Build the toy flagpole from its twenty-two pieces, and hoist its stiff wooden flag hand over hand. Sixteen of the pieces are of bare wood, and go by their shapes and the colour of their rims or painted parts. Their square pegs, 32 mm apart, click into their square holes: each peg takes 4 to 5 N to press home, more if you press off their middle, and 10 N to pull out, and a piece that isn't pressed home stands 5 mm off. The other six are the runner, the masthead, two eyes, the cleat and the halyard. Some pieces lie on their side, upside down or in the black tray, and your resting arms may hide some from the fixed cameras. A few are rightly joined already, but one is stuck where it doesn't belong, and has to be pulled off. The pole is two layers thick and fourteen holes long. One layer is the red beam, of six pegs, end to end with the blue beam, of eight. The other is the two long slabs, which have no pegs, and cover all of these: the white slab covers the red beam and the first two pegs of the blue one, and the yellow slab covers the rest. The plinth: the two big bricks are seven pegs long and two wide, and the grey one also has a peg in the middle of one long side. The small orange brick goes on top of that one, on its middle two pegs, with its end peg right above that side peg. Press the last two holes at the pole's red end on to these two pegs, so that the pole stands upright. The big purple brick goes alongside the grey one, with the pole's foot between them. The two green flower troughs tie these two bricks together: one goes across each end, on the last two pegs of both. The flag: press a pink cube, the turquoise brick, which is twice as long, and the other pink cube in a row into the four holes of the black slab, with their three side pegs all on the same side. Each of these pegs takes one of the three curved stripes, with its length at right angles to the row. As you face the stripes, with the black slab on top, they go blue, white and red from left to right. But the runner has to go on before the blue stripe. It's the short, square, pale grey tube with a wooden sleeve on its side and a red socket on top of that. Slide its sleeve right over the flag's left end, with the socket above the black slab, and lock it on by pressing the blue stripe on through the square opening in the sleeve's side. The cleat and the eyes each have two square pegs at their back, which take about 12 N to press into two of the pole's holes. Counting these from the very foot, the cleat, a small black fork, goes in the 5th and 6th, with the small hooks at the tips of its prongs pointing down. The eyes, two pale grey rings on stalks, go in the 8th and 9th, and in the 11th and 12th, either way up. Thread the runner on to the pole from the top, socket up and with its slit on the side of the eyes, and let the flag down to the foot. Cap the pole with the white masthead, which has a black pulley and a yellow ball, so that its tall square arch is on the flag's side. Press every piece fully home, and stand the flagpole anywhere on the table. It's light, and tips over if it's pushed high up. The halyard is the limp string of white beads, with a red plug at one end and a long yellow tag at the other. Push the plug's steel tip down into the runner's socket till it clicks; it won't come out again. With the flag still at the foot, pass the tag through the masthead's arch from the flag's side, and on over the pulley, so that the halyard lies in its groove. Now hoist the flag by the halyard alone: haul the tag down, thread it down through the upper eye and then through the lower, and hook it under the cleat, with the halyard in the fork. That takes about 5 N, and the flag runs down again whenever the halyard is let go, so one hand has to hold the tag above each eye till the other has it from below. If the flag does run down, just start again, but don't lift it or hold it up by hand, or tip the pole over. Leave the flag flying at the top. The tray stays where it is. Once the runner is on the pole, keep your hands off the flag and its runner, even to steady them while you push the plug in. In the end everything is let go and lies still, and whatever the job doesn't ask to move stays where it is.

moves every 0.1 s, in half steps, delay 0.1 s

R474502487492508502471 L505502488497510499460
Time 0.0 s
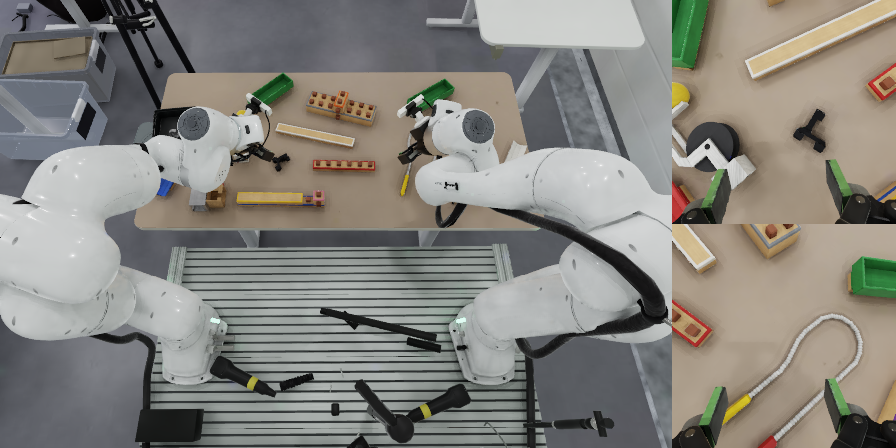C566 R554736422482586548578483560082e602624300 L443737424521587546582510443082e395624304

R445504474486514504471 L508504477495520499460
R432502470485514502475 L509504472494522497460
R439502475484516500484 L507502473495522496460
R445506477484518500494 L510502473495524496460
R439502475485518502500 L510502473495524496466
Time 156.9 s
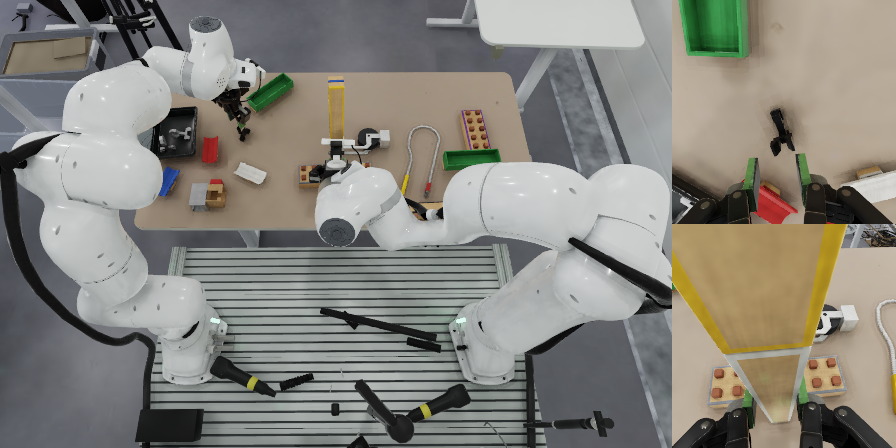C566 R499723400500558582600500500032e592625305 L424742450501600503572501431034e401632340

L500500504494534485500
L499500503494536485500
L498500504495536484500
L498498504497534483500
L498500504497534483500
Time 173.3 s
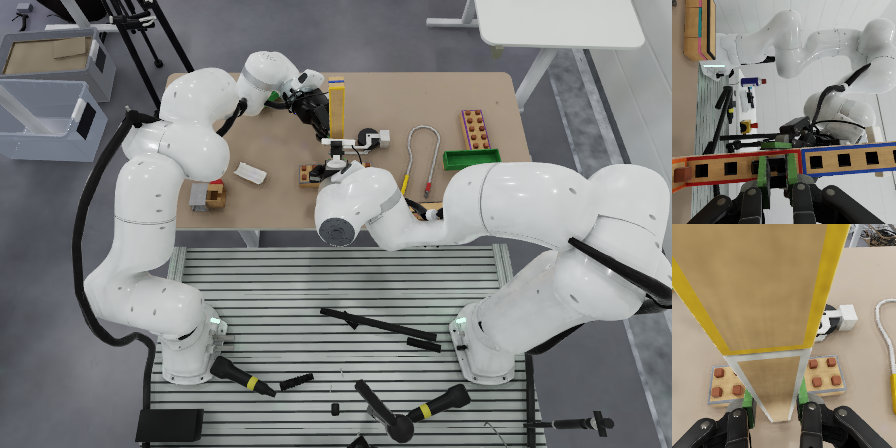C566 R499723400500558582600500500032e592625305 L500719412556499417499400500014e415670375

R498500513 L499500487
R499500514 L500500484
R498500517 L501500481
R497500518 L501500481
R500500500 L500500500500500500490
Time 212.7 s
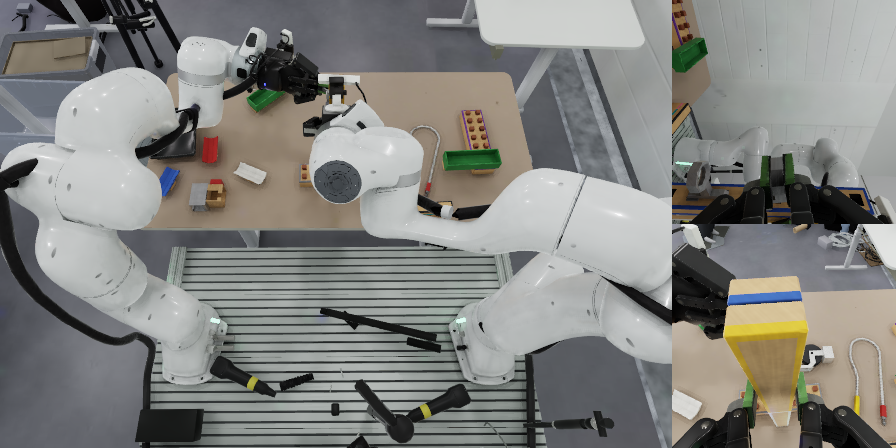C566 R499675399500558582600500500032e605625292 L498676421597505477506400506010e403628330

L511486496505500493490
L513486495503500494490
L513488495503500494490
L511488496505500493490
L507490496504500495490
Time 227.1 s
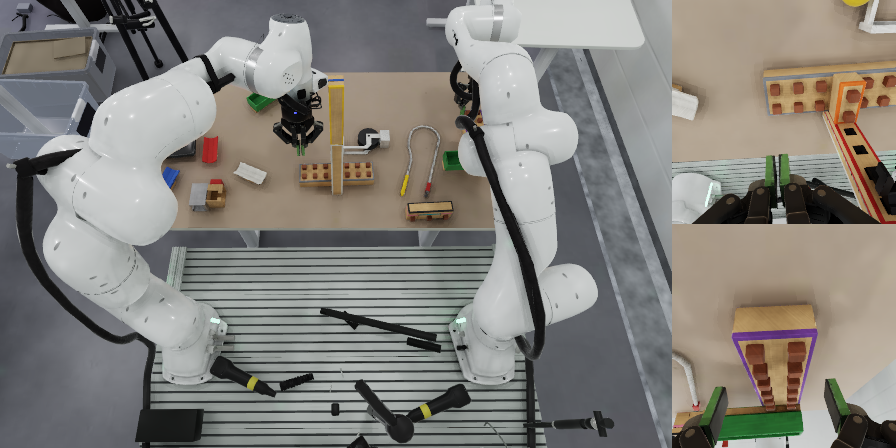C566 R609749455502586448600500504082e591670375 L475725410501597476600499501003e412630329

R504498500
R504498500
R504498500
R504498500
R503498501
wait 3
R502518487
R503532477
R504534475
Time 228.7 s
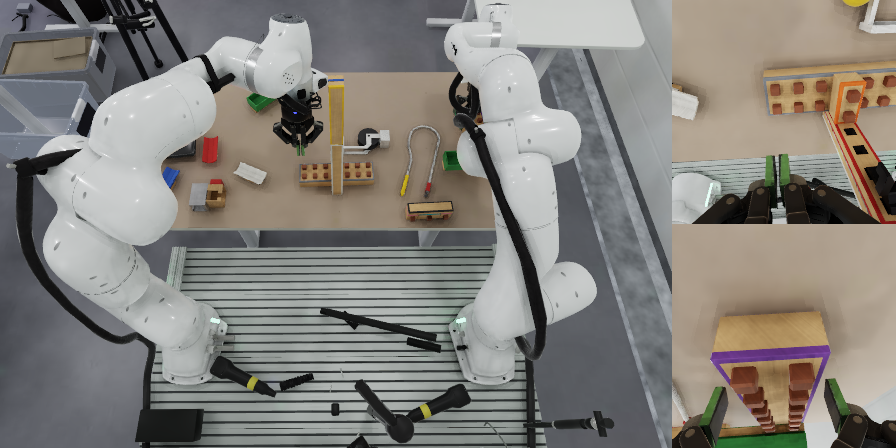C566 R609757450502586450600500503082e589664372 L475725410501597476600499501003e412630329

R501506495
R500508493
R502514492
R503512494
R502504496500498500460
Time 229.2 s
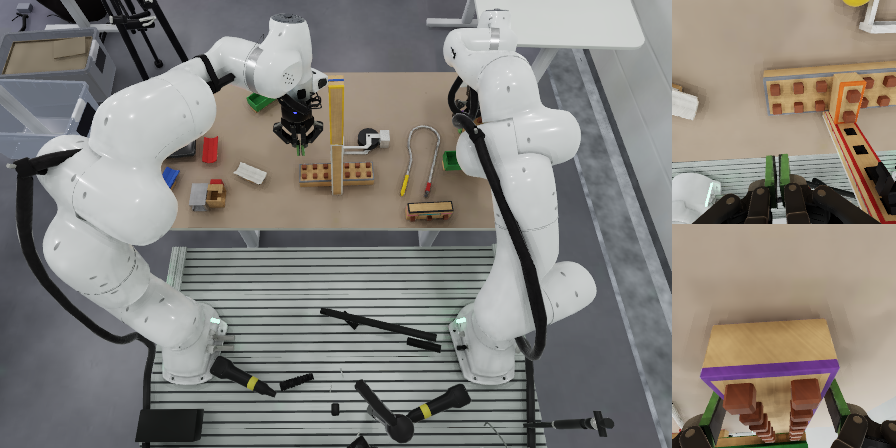C566 R609759448502586450600499503082e588663371 L475725410501597476600499501003e412630329

R501500497500498500460
R502498499500500500460
R502500499500500500460
R502500499500500500460
R502500499500500500460
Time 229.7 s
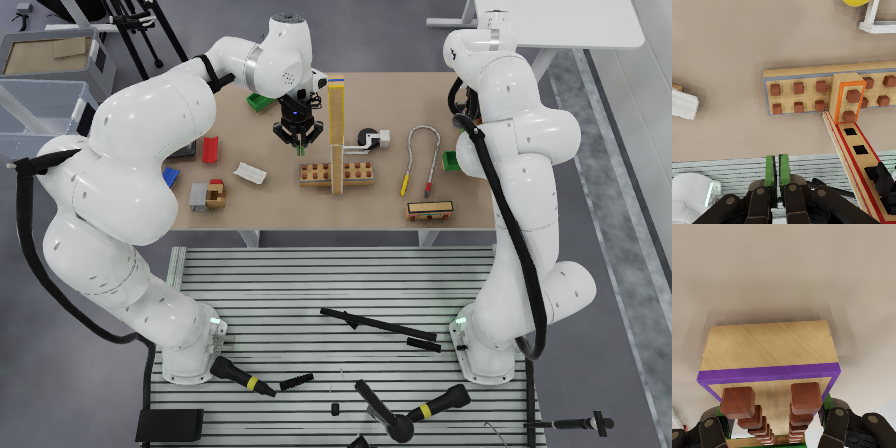C566 R609760448502586450600500504065e588662371 L475725410501597476600499501003e412630329

R502500499500500500460
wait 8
R489460488
R478420478502502499490
R458420460502506499490
R450456450
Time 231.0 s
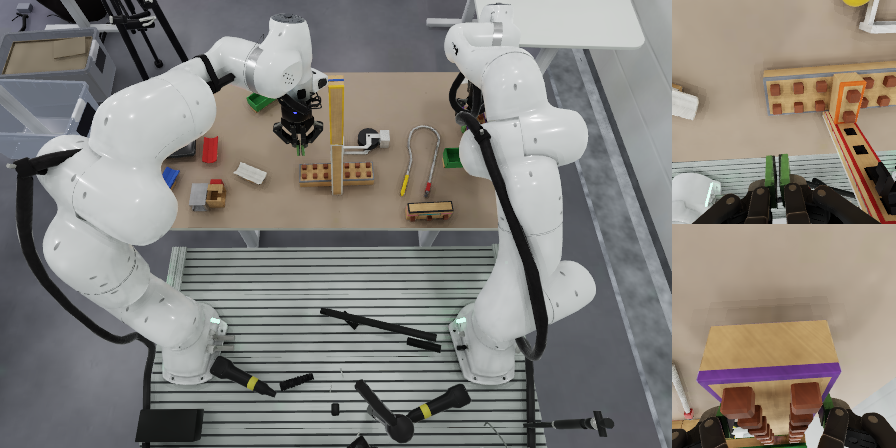C566 R606750445502587450600500503065e588657367 L475725410501597476600499501003e412630329

R453496447499504498490
R471498470
R470478469503504498490
R464474461502506499490
R447478448502506499490
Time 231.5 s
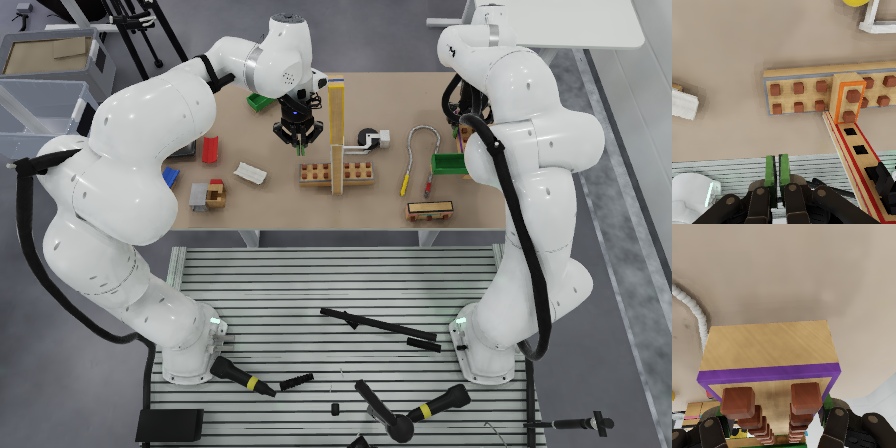C566 R596745434501587451600499499065e586646356 L475725410501597476600499501003e412630329

R465486467
R471488470503508498490
R463486464503512498490
R443480450503510498490
R459484466502506499490
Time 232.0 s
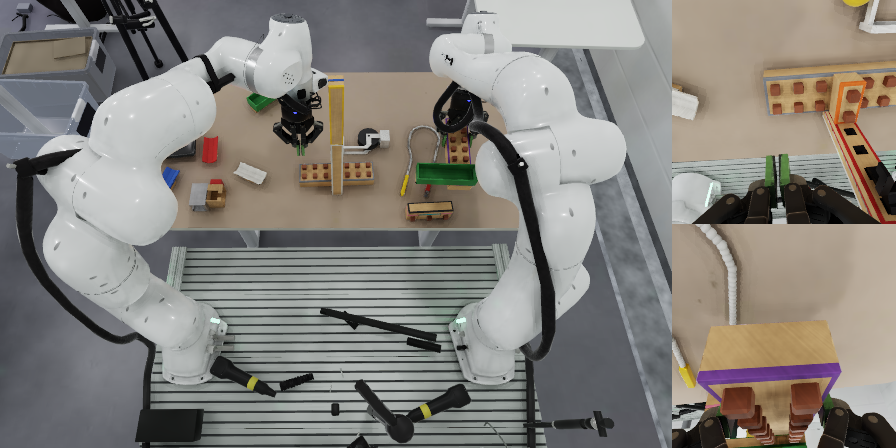C566 R585742424499588453600498493065e586638345 L475725410501597476600499501003e412630329

R468492472503510498490
R461494469503518498490
R438486453506518499490
R456486468504512500490
R463494473504514500490
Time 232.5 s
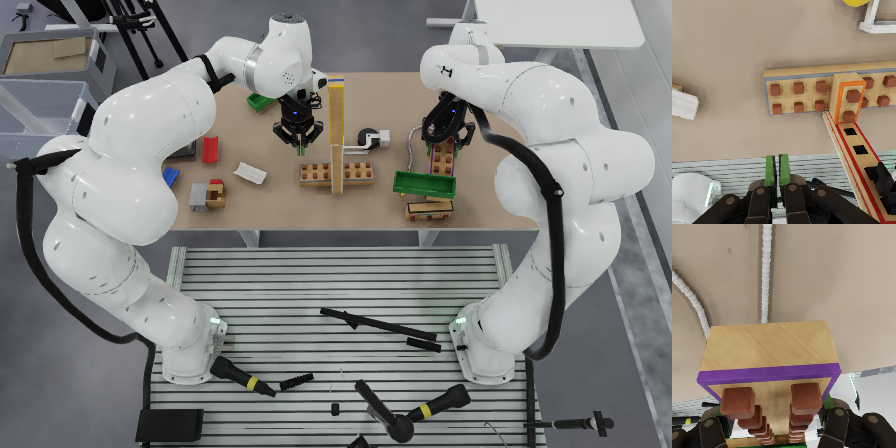C566 R573739414496590456598496482065e590632334 L475725410501597476600499501003e412630329

R457496470504520500490
R435492457506524499490
R457490470504516500490
R464496477503516501490
R456498472503522501490
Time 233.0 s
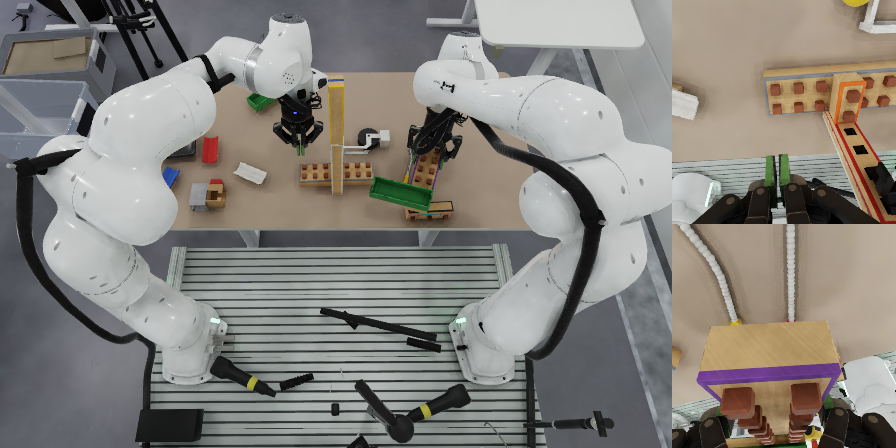C566 R563738406490592461594496467065e596628325 L475725410501597476600499501003e412630329

R433492456505524501490
R457490470504516500490
R464494474503518501490
R456496472500524500490
R434492458504524502490
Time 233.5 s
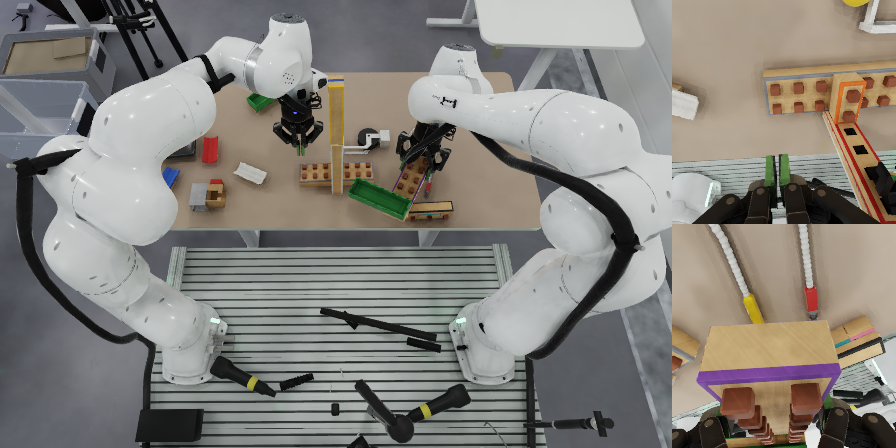C566 R551737398484593466587496451065e600626318 L475725410501597476600499501003e412630329

R456492472503516501490
R462496478502520503490
R451500475502528503490
R441498470502524503490
R442502471502528503490
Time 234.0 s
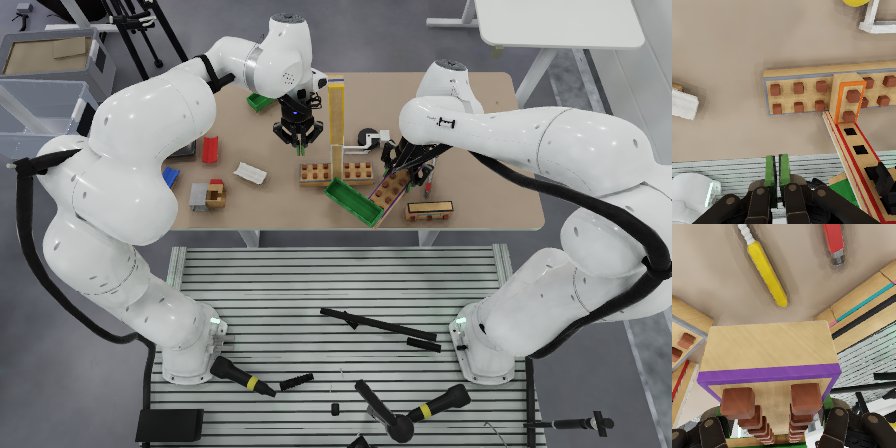C566 R538737389478593472576499434065e604625312 L475725410501597476600499501003e412630329

R443508485500538504490
R438514485501540506490
R439514487500538507490
R447516501500538507490
R452520505498538508490
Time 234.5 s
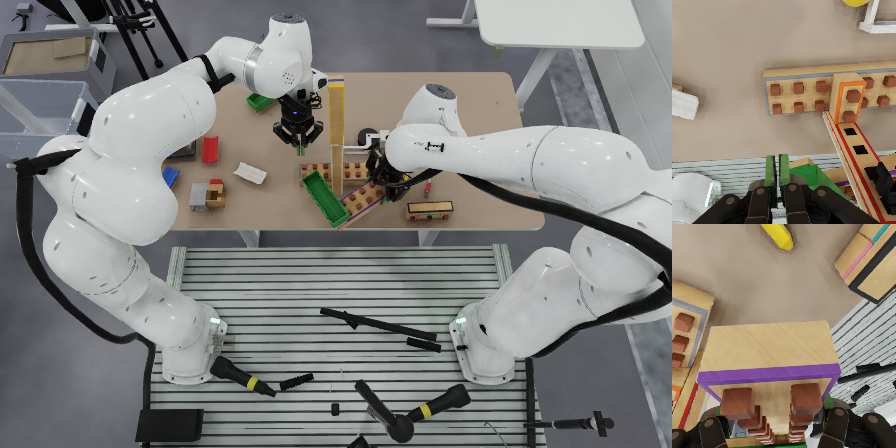C566 R524741385467593482550502414065e604625309 L475725410501597476600499501003e412630329

R449524509498538508490
R450526510497538511490
R454524513497536511490
R460520511497530511490
R468514509495522507490
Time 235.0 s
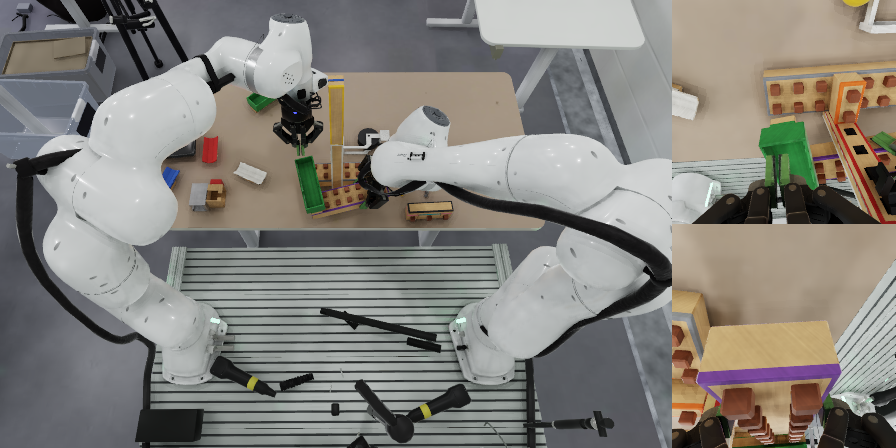C566 R513747387456590493519502402065e599625311 L475725410501597476600499501003e412630329

R476512507497516506490
R482512508499512505490
R484512505499510505490
R486510504498510504490
R485508506498508504490
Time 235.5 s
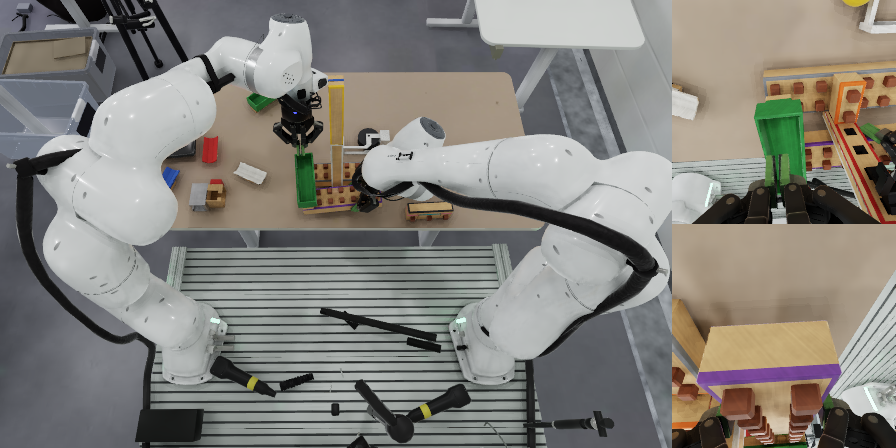C566 R509752388452588497507500400065e594625314 L475725410501597476600499501003e412630329

R485508506498508504490
R486510508499508505490
R488506507500506504490
R490500503
R493496504
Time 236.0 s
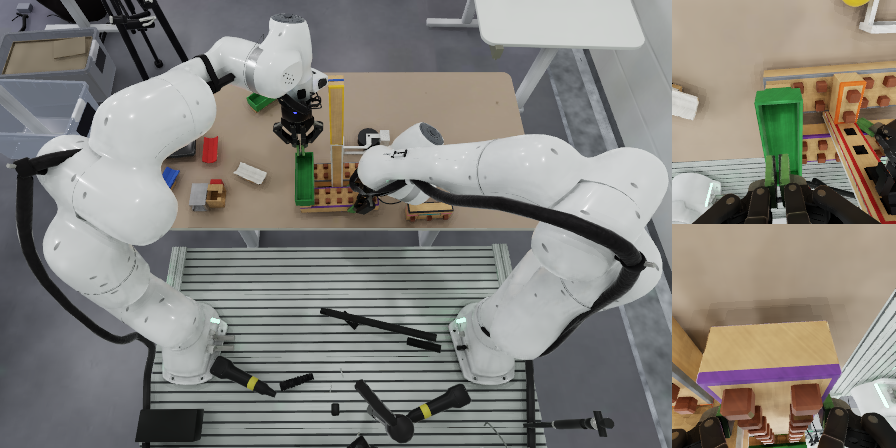C566 R507755388450587499502500400065e591626316 L475725410501597476600499501003e412630329

R494494506
R494496506
R496496505
R495496503
R495496503
R496496505
R496496505
R495496503
R495496503
R495496503
R496496505
R496496505
R495498503
R495498503
R495498503
R498498504
R498498504
R498498504
R498498504
R498498504
R498498504
hold
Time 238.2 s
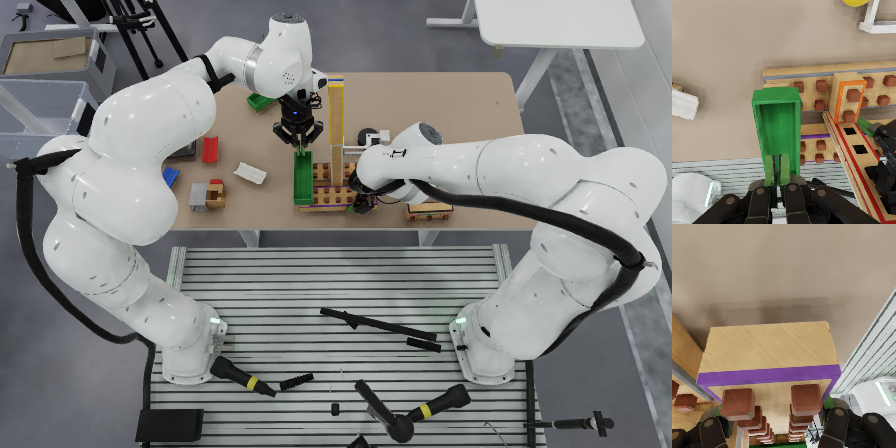C566 R506754389450586499502500400065e591626316 L475725410501597476600499501003e412630329

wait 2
R498506501
R497512499499502503490
R497516499
R498512501
R498508501
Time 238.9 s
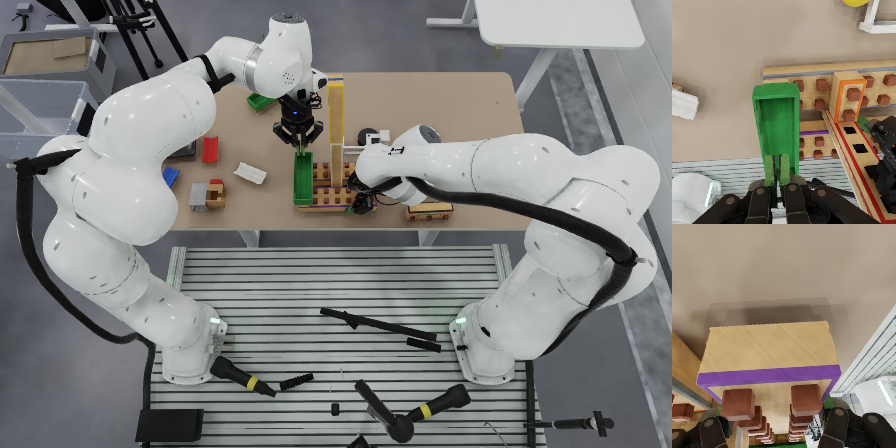C566 R506756389449586499501499400065e589626317 L475725410501597476600499501003e412630329

R499510498
R502512499
R502514499
R502514499
R502512499
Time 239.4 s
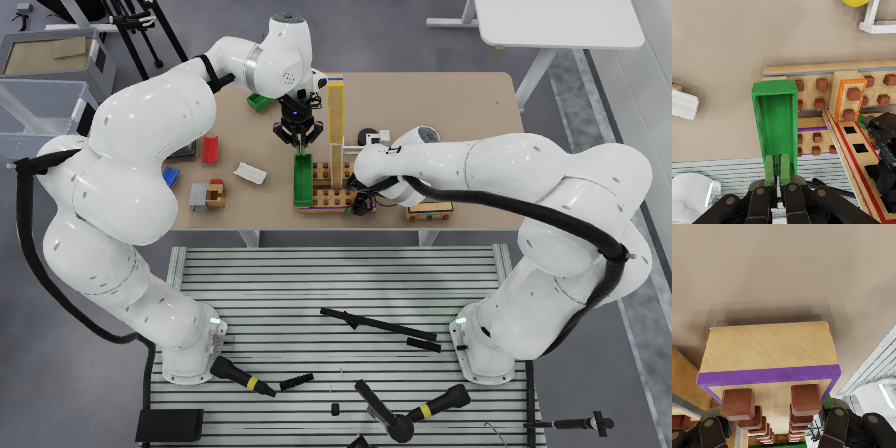C566 R506758389448586499501499400065e587627318 L475725410501597476600499501003e412630329

R502516499
R502518499
R500500500
R500500500500500500490
hold
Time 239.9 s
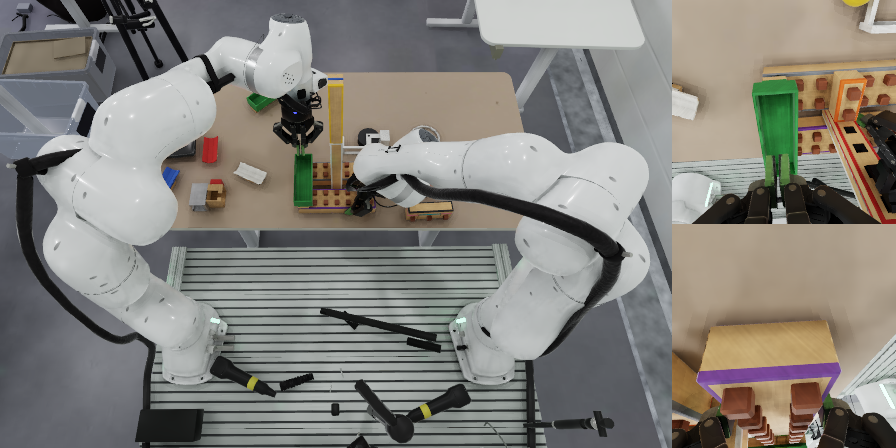C566 R505759389448585499501499400065e587627318 L475725410501597476600499501003e412630329

hold
hold
hold
R502500499500500500515 L501530502
R502500499500500500515 L501560502
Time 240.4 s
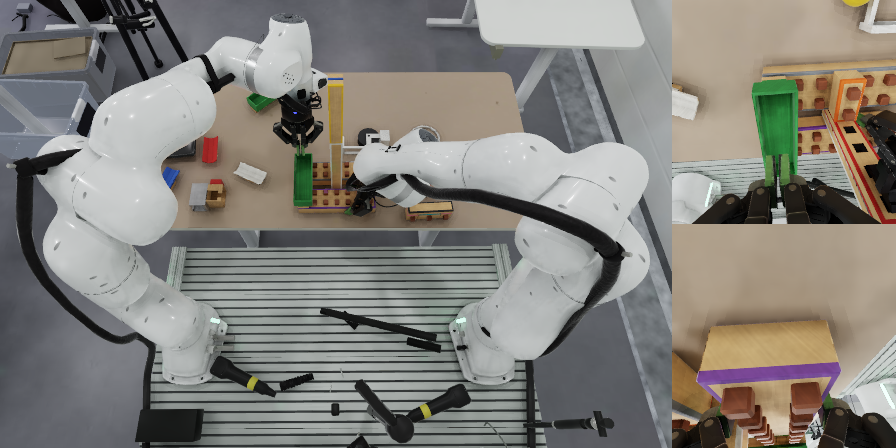C566 R505759389448585499501500400065e587627318 L474725410501597476600499501003e412630330

R502500499500500500515 L501566502
R501502497500500500509 L503558501
R502502496 L502552499500502500497
L502556499500502500514
R511486498 L501532502
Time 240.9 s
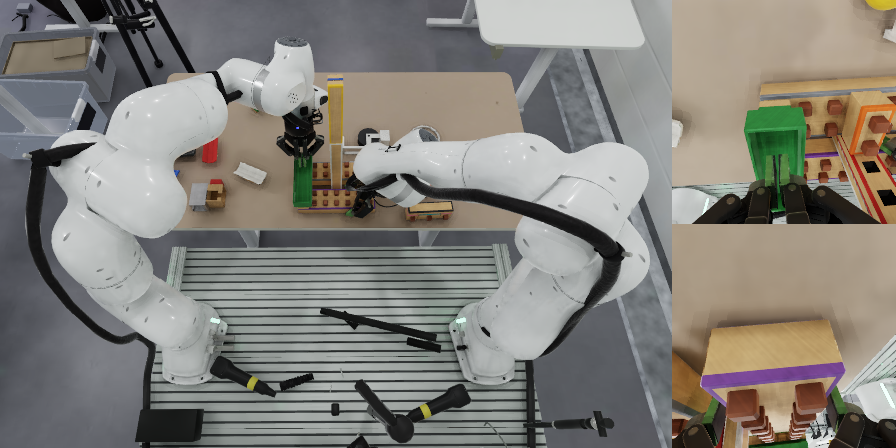C566 R505759389447585499501500400080e587627318 L475741410500597475600500500002e414631333

R518474499
R523468496 L499490498500500500493
R515484494 L499498498500500500486
R511492496 L499502498500500500488
R508492498
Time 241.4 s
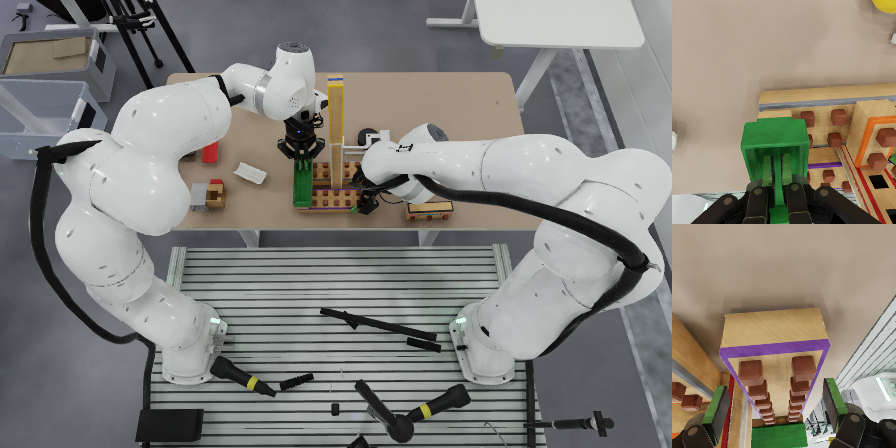C566 R508754389447585500501500400080e593626315 L475743410500597475600500500004e415632334

R511486498
R511488496
R511490496
R511490496
R510488497
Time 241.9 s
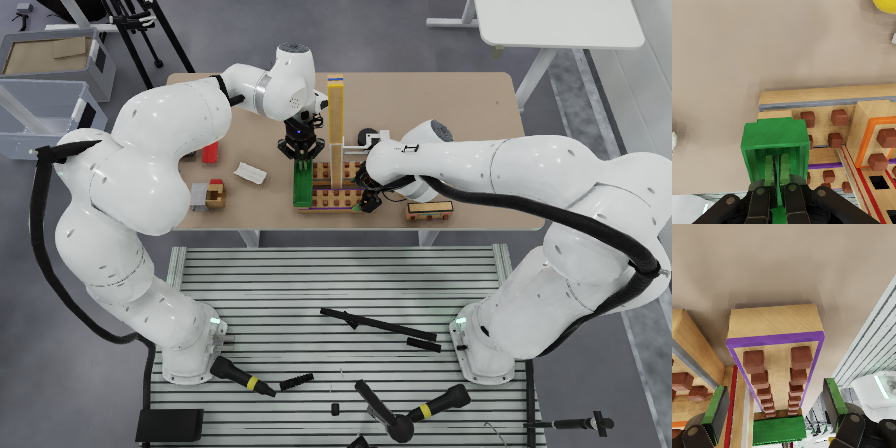C566 R510751389447585500501500400080e596625313 L475743410500597475600500500003e415632334

R508496498
R505502497
R502504496
R502502496
R502502499
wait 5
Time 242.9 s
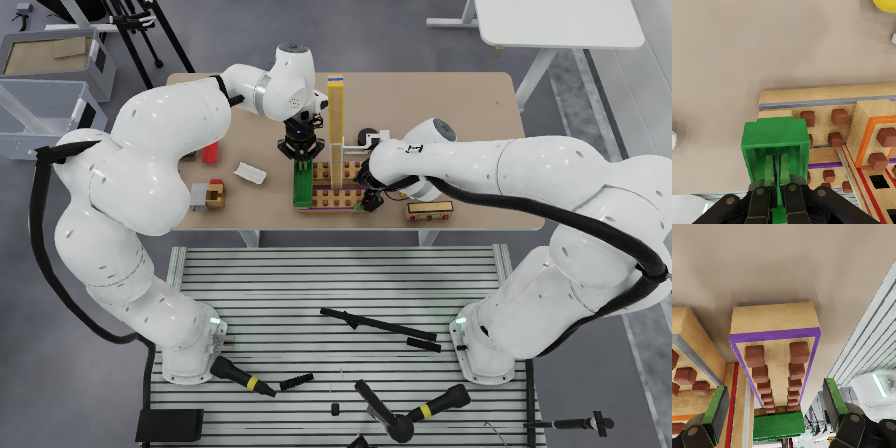C566 R511749389447585499501500400080e597625312 L475743410500597476600500500003e415632334

L500506500
L500512500
L501514502
L504514502
L503514501
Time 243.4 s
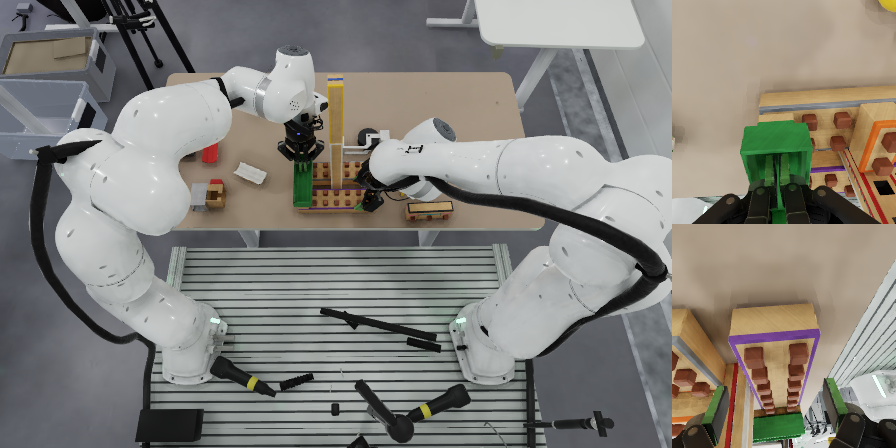C566 R511749389447585499501500400080e597625312 L474745410500597476600500500003e415632335

L501514502
L501518502
L501522502
L501526502
L500526500
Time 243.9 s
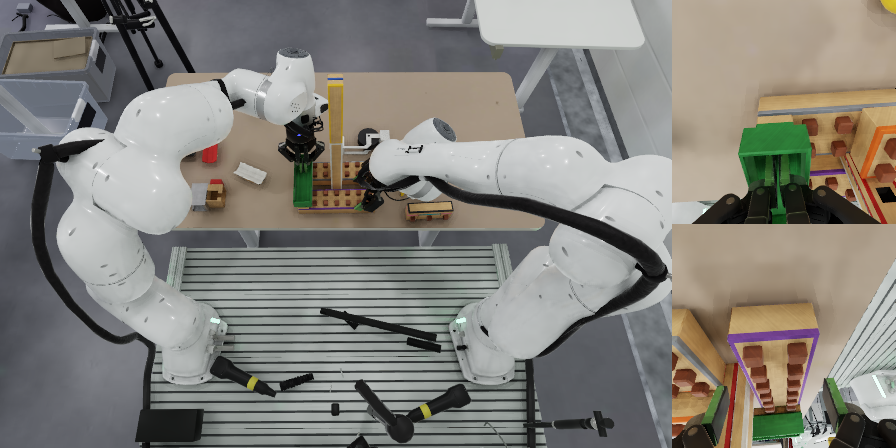C566 R511750389447585499501500400080e597625312 L475747410500597476600500500003e415633335

L500528500
L500532500
L500500500
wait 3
R511496498506490499474 L497472506502502499497
R520492498512480497474 L495442512502504496514
R524488498512478497477 L490424515504504495500
